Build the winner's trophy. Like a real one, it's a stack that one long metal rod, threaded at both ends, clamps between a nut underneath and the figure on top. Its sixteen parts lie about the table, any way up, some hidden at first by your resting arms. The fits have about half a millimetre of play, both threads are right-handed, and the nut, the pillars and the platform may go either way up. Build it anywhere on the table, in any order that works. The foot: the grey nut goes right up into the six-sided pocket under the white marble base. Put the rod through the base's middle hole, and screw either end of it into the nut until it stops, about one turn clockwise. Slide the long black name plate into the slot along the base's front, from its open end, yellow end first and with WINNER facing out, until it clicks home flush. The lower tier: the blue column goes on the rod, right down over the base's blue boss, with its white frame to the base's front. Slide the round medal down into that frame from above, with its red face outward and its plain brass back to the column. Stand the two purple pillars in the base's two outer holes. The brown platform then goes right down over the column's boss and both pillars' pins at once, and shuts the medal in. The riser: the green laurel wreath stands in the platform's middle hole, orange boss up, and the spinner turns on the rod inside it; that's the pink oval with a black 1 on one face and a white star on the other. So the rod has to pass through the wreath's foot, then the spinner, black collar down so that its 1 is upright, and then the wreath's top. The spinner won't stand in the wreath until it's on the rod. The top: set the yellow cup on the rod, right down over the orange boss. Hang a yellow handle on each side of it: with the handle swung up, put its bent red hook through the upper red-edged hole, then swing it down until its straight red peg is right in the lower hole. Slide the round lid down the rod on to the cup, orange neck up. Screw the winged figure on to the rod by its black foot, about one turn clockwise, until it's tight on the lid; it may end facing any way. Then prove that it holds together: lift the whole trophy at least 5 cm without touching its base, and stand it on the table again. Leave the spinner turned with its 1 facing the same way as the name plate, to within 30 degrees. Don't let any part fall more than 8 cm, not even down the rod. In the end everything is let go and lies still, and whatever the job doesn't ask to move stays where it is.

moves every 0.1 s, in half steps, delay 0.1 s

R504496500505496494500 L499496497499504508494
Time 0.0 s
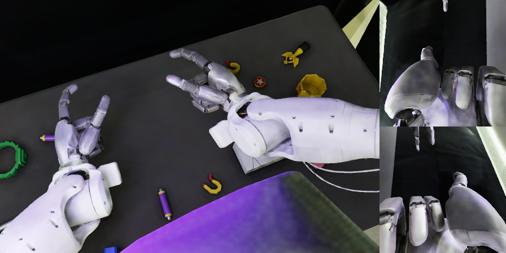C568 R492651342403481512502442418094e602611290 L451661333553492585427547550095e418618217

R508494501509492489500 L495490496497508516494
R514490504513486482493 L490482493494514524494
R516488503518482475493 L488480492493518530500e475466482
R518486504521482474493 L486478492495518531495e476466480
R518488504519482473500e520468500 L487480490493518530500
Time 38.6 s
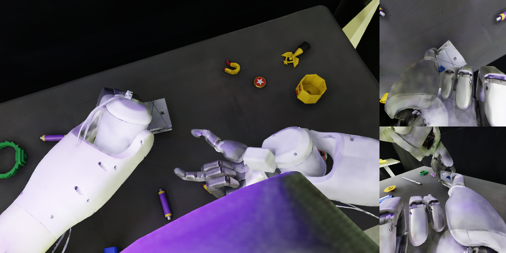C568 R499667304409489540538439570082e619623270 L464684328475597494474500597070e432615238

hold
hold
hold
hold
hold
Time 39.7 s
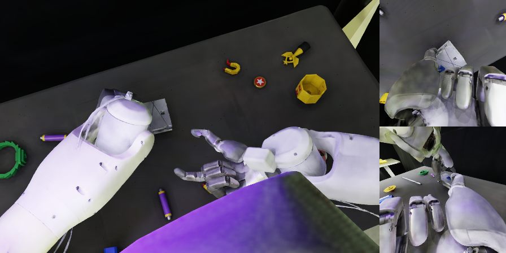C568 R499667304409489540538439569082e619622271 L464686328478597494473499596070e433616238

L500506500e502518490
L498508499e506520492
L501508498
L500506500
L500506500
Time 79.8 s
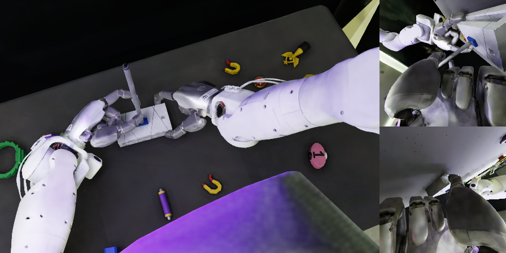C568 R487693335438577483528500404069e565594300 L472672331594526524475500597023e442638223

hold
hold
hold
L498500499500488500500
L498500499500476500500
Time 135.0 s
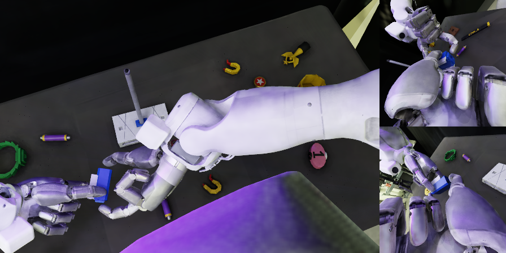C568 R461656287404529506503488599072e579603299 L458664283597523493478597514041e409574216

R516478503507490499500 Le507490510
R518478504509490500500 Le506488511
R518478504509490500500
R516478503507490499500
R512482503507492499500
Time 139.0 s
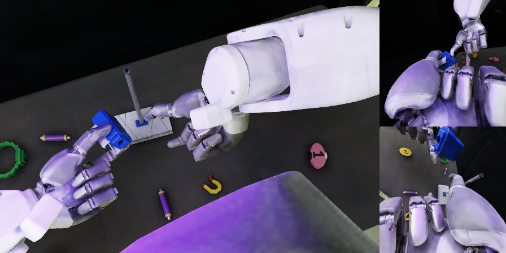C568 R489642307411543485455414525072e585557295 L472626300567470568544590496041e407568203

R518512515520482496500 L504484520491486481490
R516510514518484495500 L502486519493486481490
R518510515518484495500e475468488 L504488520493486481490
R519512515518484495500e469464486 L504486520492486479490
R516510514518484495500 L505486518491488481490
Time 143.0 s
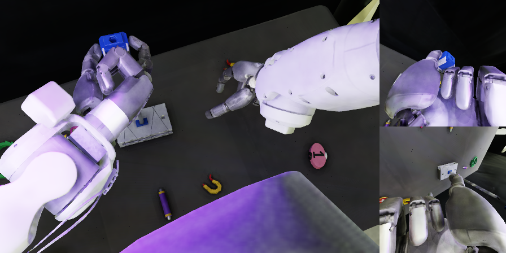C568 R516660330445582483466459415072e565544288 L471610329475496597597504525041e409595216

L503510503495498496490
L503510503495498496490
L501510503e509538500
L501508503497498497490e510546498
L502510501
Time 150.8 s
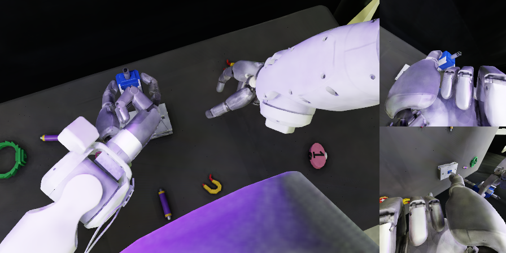C568 R516660330445582483466460415072e565544288 L472639330474499597597502526040e420625210

L500518500
L500520500
L500524500
L500528500
L500528500e511516494
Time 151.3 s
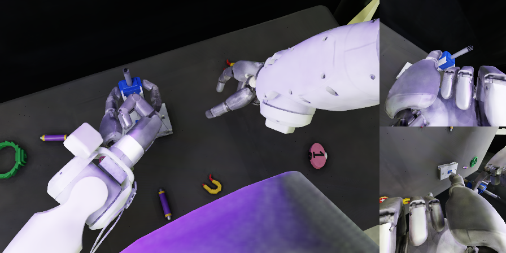C568 R516660330445582483466460415072e565544288 L472645330474498597597501526040e421627209

L500528500e513518495
L502518501
L500518500
L500524500
L500528500
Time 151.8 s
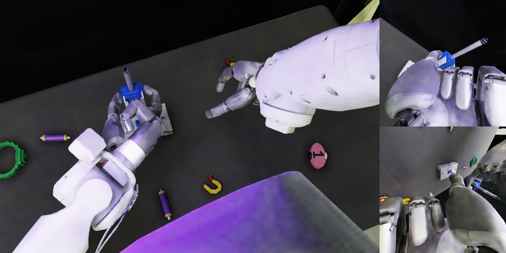C568 R516660330445582483466460415072e565544288 L472652330474499597597501526040e423630209

L500528500
L500528500
L500518500
L500518500
L500524500
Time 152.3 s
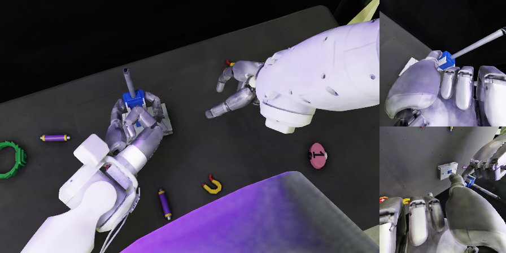C568 R516660330445582483466460415072e565544288 L472658330474499597597501526040e425631209

L502528501
L500528500
L500526500
L500518500
L500516500
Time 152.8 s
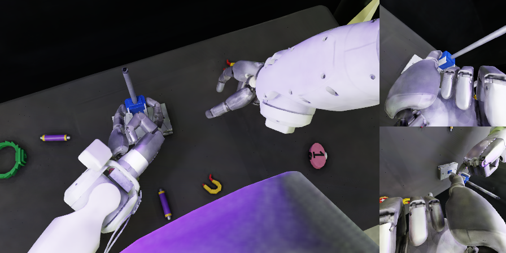C568 R516660330445582483466460415072e565544288 L472664330474499597597501526040e427633209

L500518500
L502518501
L500516500
L500514500
L500512500
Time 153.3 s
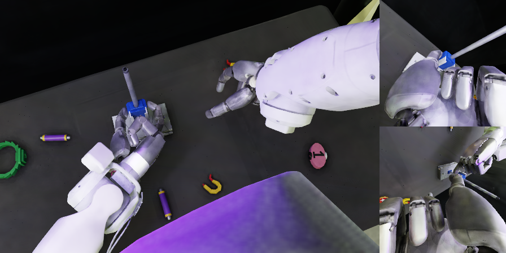C568 R516660330445582483466460415072e565544288 L472669330474499597597501526040e428634210

L500512500
L500510500
L500508500
L500508500
L500508500
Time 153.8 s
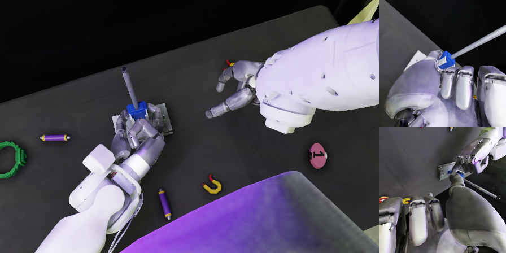C568 R516660330445582483466460415072e565544288 L471672330474499597597501526040e429635210

L500508500
L500506500
L500506500
L500508500
L500508500
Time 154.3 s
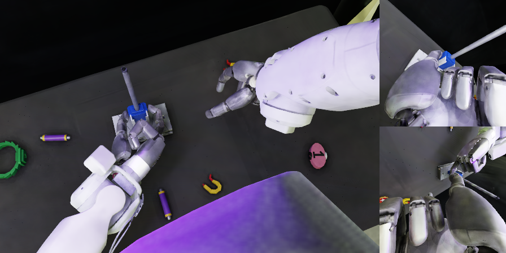C568 R516660330445582483466460415072e565544288 L471673330474499597597501526040e429635210

L500508500
L500508500
L500506500
L500506500
L500504500
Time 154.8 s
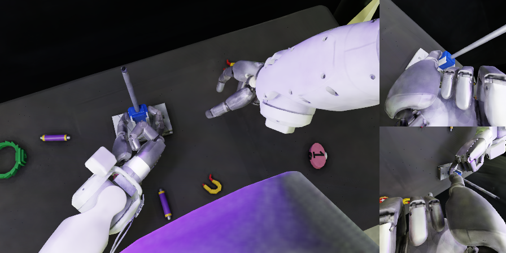C568 R516660330445582483466460415072e565544288 L471675330474499597597501526040e430636210

hold
hold
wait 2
L502504501
L503506499
L501506498
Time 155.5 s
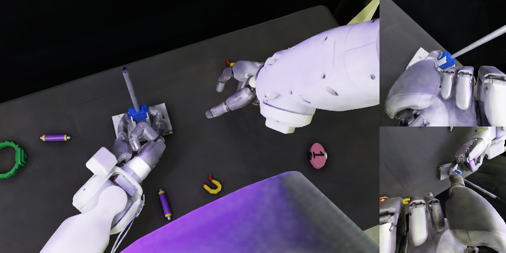C568 R516660330445582483466460415072e565544288 L472676330474498597597501526040e430636211

L500504500
L500504500
L500504500
L500504500
L500504500
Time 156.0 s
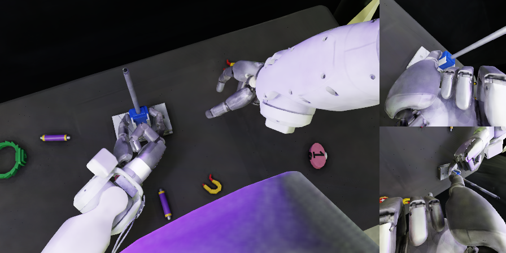C568 R516660330445582483466460415072e565544288 L472677330474499597597501526040e431636211

L500504500
L500504500
L500504500
hold
hold
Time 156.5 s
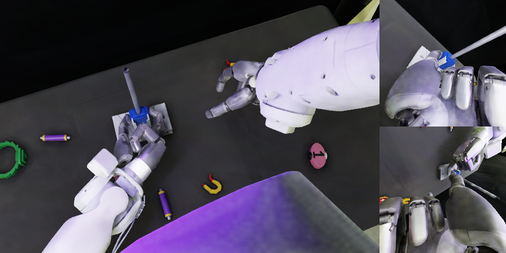C568 R516660330445582483466460415072e565544288 L471678330474498597597501526040e431636211

hold
hold
L500502500502500501515
L500502500502500501515
L500502500500500500515
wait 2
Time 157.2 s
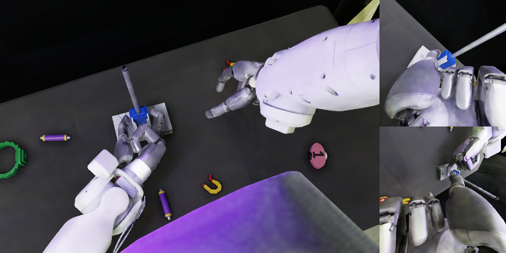C568 R516660330445582483466460415072e565544288 L472678330474498597597501526049e431636210

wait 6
L505488485
L510476469
L507474461
L507472459
L504486476
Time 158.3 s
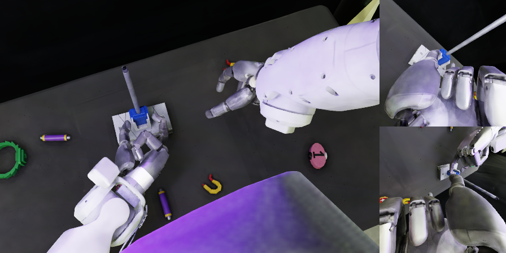C568 R516660330445582483466460415072e565544288 L474672323474497597597501526049e428635206

L499498493
hold
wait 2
L493492492503506497500e496500485
L477476470513518491500e491500452
L462468448519526487500e486498430
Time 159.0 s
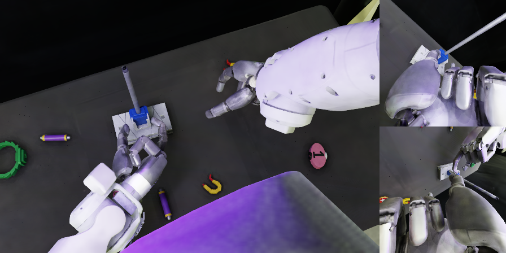C568 R516660330445582483466460415072e565544288 L471668318483492598598495517050e426635200

L465478451513522491500e489494442
L485492475504510495500e495496473
L498498495
hold
hold
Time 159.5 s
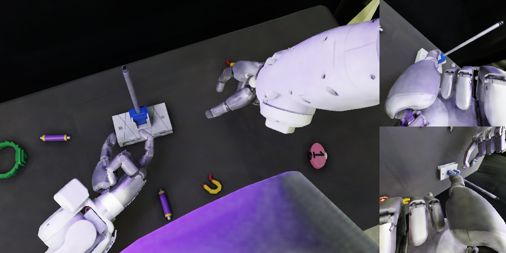C568 R516660330446582483466460415072e564547289 L468666313489488599599491510050e424634192

hold
R507510508501500494500e497506503
R524532533503498484500e492524514
R547556561507498470500e488546527
R570574582510500458500e487564534
R588580593513502453500e486576535
R596574594514504449500e488580532
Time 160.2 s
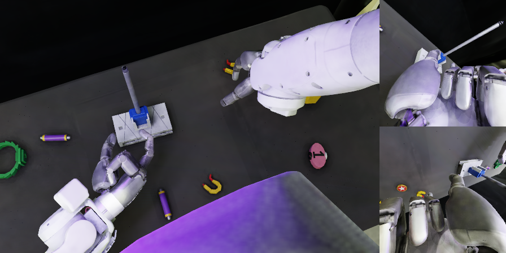C568 R530674348472596490457478412072e562556294 L468666313489488599599491510050e424634192

R593560584515504452500e491576524
R578542566513502462500e494562517
R549524538508502477500e498538510
R518510513504502491500e498514504
R504502502
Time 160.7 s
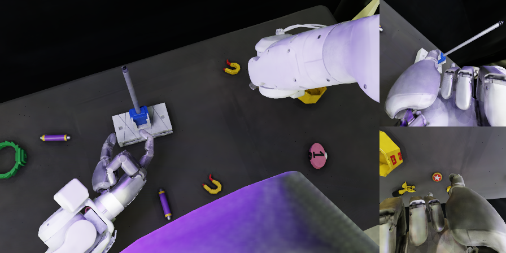C568 R547684362500600500451500413072e561570299 L468666313489488599599491510050e424634192

hold
hold
hold
R499506502500500500474
R499514502500502500474
R498516499500504500489
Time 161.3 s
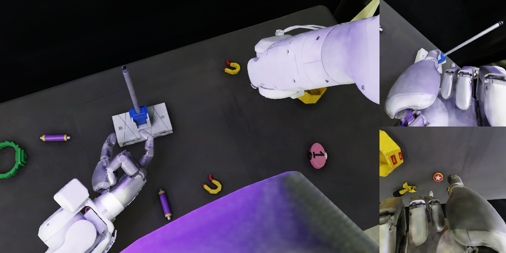C568 R547685362500600500451500413046e560571299 L468666313489488599599491510050e424634192

R498508499e476504496
R500508500e472504494
R497510501500502500500
R500512500
R500510500
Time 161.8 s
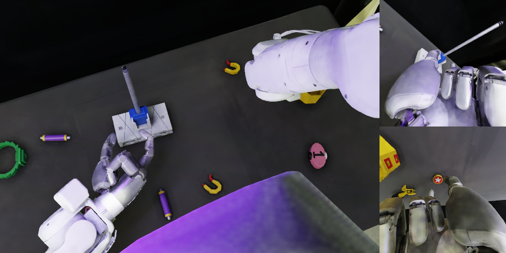C568 R546688362500600500449500414046e556574298 L468666313489488599599491510050e424634192

R498508499
R498506499
R500506500e484504497
R501508498e482506496
R498508499
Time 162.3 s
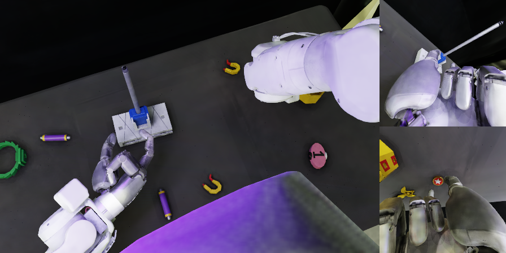C568 R546690362500600500449500414046e555575298 L468666313489488599599491510050e424634192

R500508500
R500508500
R500508500
R500506500
R498506499
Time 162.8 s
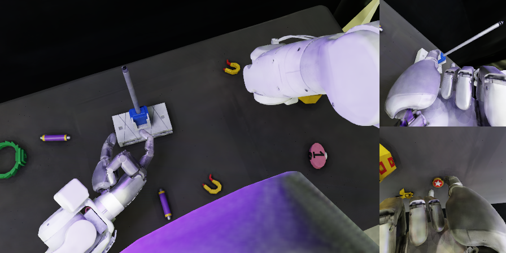C568 R546692362500600500449500414046e554577298 L468666313489488599599491510050e424634192

R498506499
R500508500
R500504500
R500502500500502500491
R500500500500502500491
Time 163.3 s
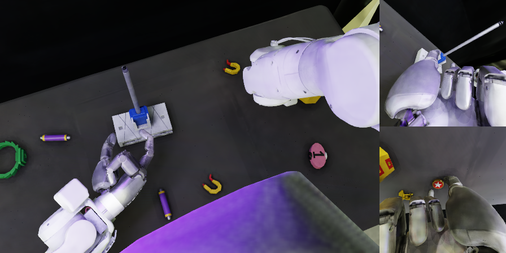C568 R546693362500600500448500414043e554578298 L468666313489488599599491510050e424634192

R500500500500500500495
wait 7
R500502500
hold
hold
R500502500
hold
R500502500
R499502502
R500502500
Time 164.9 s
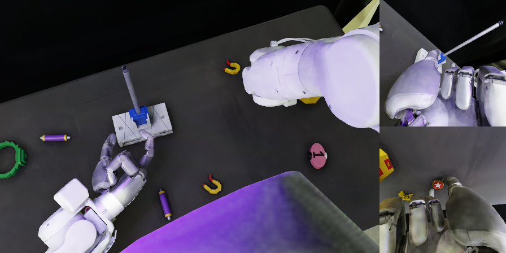C568 R546693362500600500448500414038e554579298 L468666313489488599599491510050e424634192

R500504500
hold
R500502500
R498502499
R498502499499500502464
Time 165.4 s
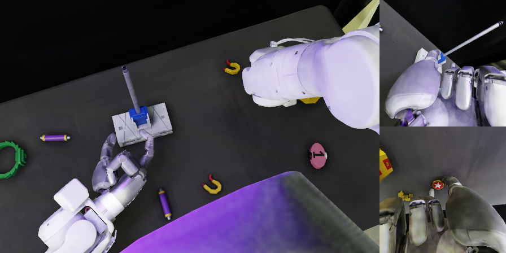C568 R546694362500600500448500414033e554579298 L468666313489488599599491510050e424634192

R500502500500500500464
R502500501500502500474e492500499
R500500500500502500474
R498500499500500500474
hold
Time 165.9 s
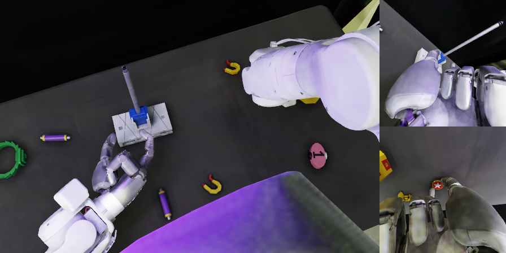C568 R546694362500600500448500415028e553579298 L468666313489488599599491510050e424634192

hold
hold
hold
hold
R500478500
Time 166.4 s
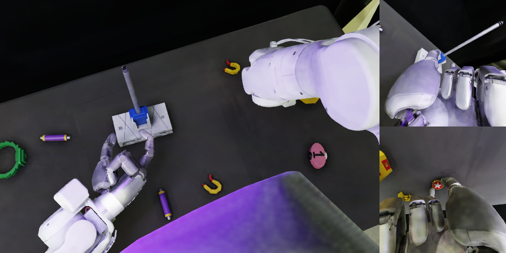C568 R546693362500600500448500415028e553576298 L468666313489488599599491510050e424634192

R500458500
R499438502
R500430500
R501432503
R502440501
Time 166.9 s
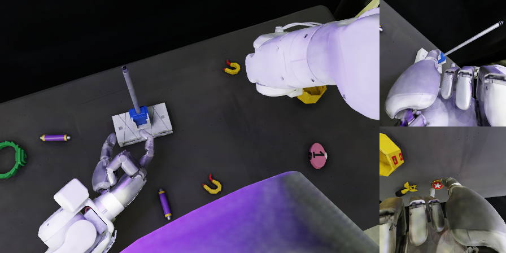C568 R546679362500600500448500415028e554567296 L468666313489488599599491510050e424634192

R500466500
R499490502
hold
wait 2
R503502497501498498490e502500501
R509506491500492496490e506498501
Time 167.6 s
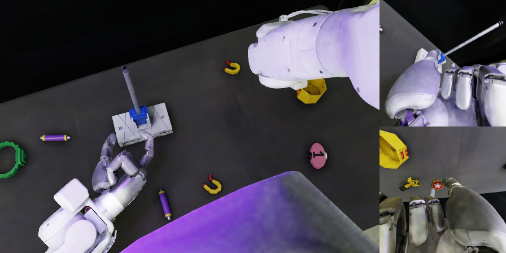C568 R547675361501600500449501414028e555562295 L468666313489488599599491510050e424634192

R516510485501484494490e512496503
R517512477500478491490e516496503
R517516468499472488490e518494504
R511518461501466489490e523494504
R504520452500460491490e524494504
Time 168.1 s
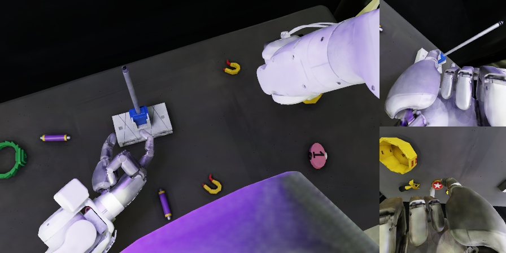C568 R550679354510600501470504405028e559561295 L468666313489488599599491510050e424634192

R494520445498458495490e527494503
R486518439497456501490e527494503
R478516433496454505490e527494503
R469512429495456506490e525494503
R465508427496458509490e523496502
